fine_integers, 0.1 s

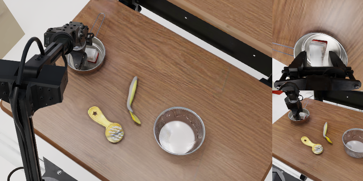R 339 161 28, 24 10 -97, -89 -36 -26, 41. Camera 9 -200 866, 34 22 -91, 54 -84 0
33851,16106,2819,-24173,16239,-2062,4135

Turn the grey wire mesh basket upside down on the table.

33568,15944,2902,-24219,16288,-2005,4244
